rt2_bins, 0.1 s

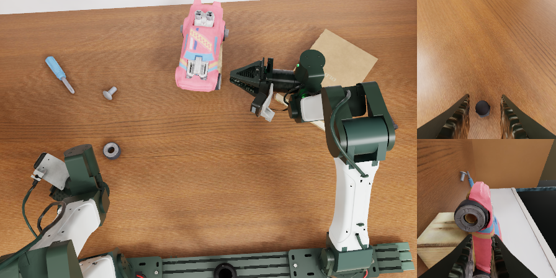R 452 -50 113, 17 98 -2, 6 1 100, 23. L 233 391 48, 38 68 -63, 88 -48 1, 35. Camera 16 28 886, 33 -1 -94, -5 -100 -1

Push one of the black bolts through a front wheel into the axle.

0 128 128 129 129 128 128 194 128 128 128 128 129 128 160
